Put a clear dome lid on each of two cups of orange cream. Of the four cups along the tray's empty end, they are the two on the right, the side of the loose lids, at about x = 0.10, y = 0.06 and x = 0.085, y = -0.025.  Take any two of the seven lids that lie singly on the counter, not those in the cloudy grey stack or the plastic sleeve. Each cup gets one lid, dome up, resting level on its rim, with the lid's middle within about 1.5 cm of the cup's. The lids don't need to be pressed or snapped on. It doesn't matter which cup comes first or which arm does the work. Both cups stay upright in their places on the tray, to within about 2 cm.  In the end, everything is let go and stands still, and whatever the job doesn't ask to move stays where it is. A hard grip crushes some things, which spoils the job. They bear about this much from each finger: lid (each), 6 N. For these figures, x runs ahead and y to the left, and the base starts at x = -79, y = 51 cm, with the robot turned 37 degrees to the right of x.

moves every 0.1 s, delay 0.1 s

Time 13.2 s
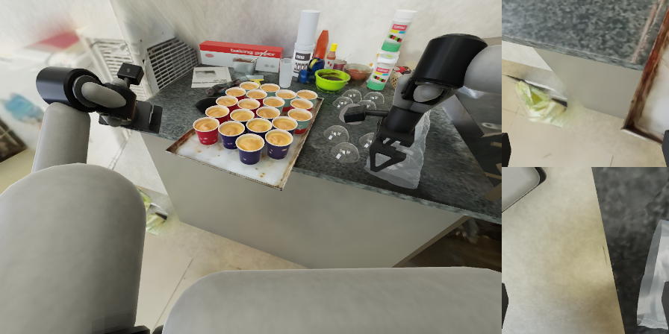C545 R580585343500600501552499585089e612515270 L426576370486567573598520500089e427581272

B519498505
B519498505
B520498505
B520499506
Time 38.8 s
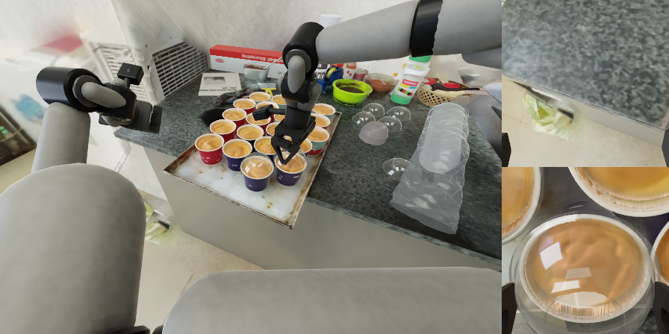C545 R527590352500600500552500585077e570503296 L426576370486567573598520500089e427581272

R502501499
R502501500
R502501500
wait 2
R502502500
R503504499
R502505499
R501506499
R500504498499500501512
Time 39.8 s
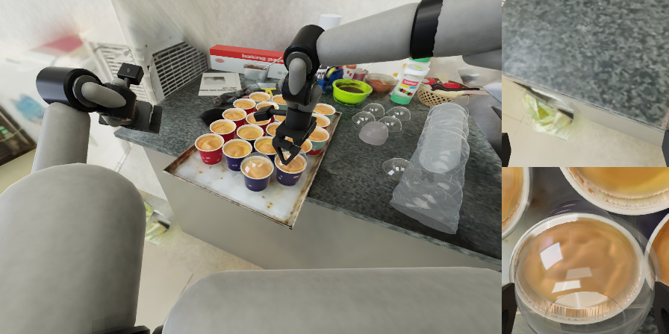C545 R528591352501600502552498585077e570504296 L426576370486567573598520500089e427581272

R500502498499500500512
R500488498499500500508
R500475498
R499463498
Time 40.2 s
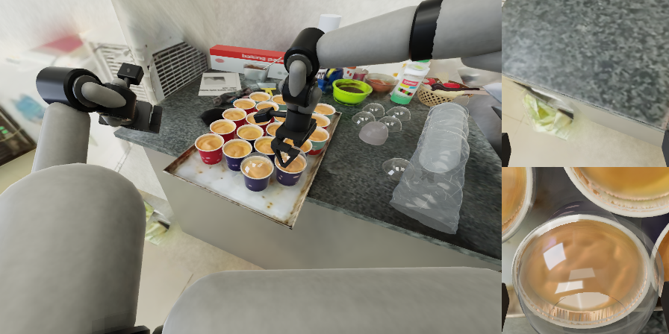C545 R528590351500600499552501585088e570502296 L426576370486567573598520500089e427581272

R500455502
R497457502
R497461501
R497476500e494486490
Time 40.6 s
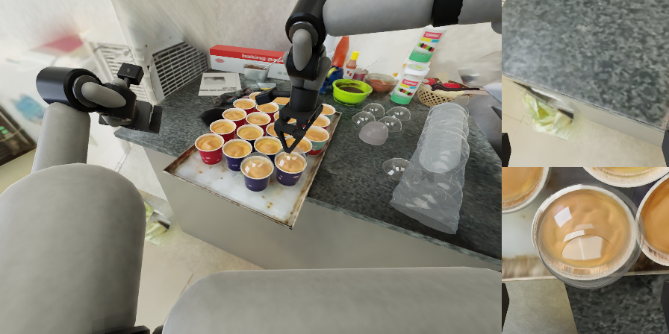C545 R529576351501600499552500586088e569496292 L426576370486567573598520500089e427581272

R497487501e495491494
R499495501
R497499498
R497500498
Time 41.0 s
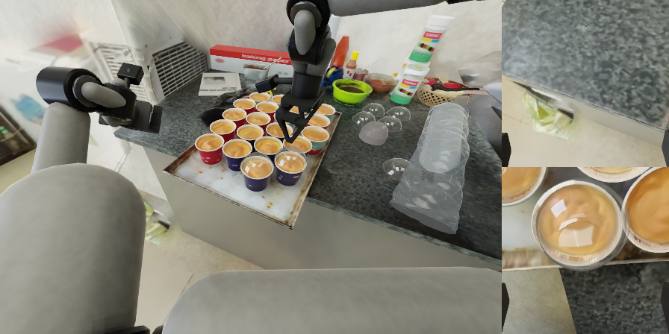C545 R529572352502600502552498586088e568493289 L426576370486567573598520500089e427581272

R497500498
R499499499
hold
hold
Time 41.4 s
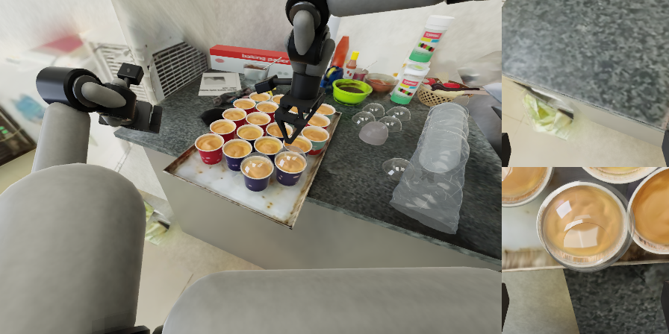C545 R528572351501600500552499586088e568494289 L426576370486567573598520500089e427581272

hold
hold
hold
hold
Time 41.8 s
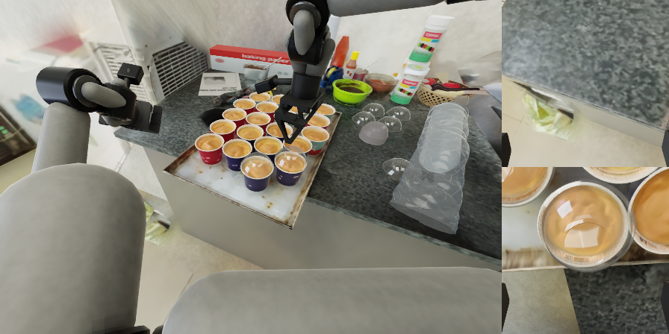C545 R528572351501600500552499585088e568494289 L426576370486567573598520500089e427581272

hold
hold
hold
hold
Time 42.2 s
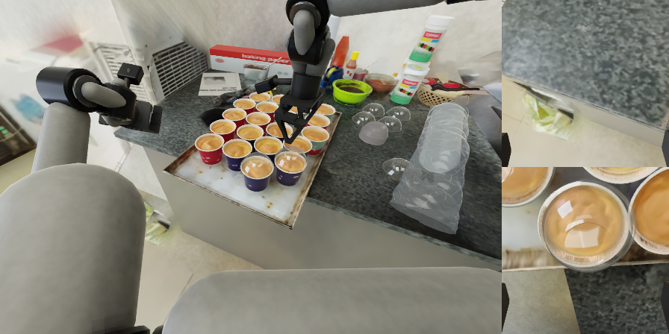C545 R528572351501600500552499585088e568494289 L426576370486567573598520500089e427581272

hold
hold
hold
hold
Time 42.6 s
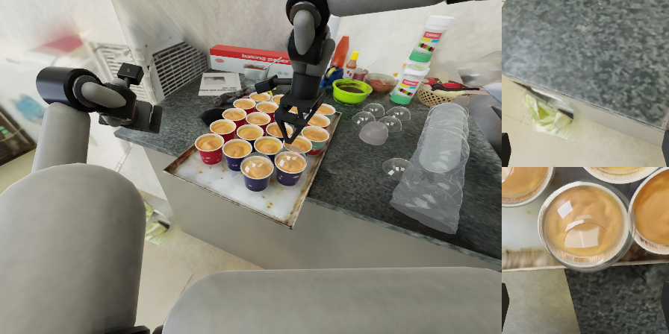C545 R528572351501600500552499585088e568494289 L426576370486567573598520500089e427581272

done
